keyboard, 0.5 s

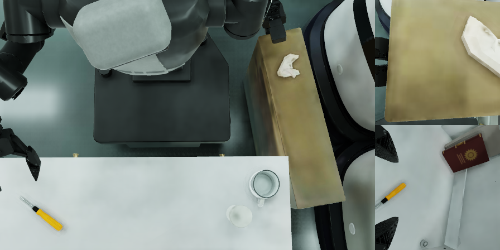R -444 1204 15, 22 60 -77, -96 0 -28, 92. L 317 1575 563, 23 95 -20, -96 20 -18, 2. Camera 1426, 0 99 15, 100 0 0

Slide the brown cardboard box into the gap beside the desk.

L> d12 r6 s21 k1 e1 x1
